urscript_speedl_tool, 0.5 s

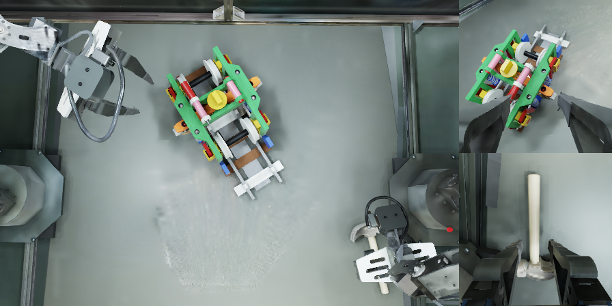R 330 815 -121, 4 100 7, -98 5 -21, 35. L -147 603 175, 67 71 -21, -47 19 -86, 45. Camera 845, 1 99 13, 100 -1 0

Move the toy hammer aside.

speedl(in_tool([0.002, 0.002, 0.020, 0.00, 0.00, 0.00]), a=5) # right
rq_move(120) # right
speedl(in_tool([0.000, 0.000, 0.000, 0.00, 0.00, 0.00]), a=5) # left
rq_move(81) # left
